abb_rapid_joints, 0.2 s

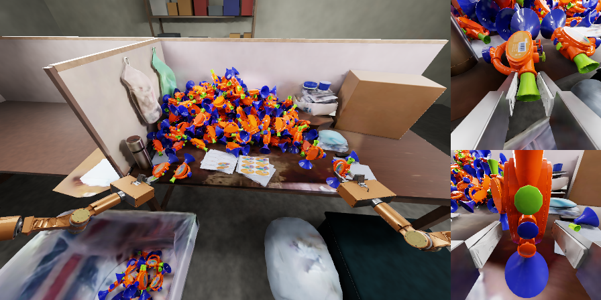R joints 22 23 -39 -95 128 -68 -29, 844 -522 75, 98 12 -14, 13 -99 0, 52. L joints -4 27 0 -97 43 32 -121, 864 339 17, 82 -43 -37, -46 -89 0, 20. Base. Camera 401 -1 601, 76 0 -65, 0 -100 0
T_ROB_R: MoveAbsJ [21.7,23.1,-38.8,-95.1,128.2,-67.7,-29.2], vmax, fine, tool0;
T_ROB_R: g_MoveTo 51.9;
T_ROB_L: MoveAbsJ [-3.7,26.9,-0.2,-96.9,43.1,31.5,-121.0], vmax, fine, tool0;
T_ROB_L: g_MoveTo 20.0;
Set_base [0.0,0.0,0.0];

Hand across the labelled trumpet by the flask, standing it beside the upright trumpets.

T_ROB_R: MoveAbsJ [21.7,22.7,-38.8,-95.8,128.2,-67.9,-29.4], vmax, fine, tool0;
T_ROB_R: g_MoveTo 51.8;
T_ROB_L: MoveAbsJ [-4.2,26.6,0.0,-97.6,41.8,31.3,-119.9], vmax, fine, tool0;
T_ROB_L: g_MoveTo 0.0;
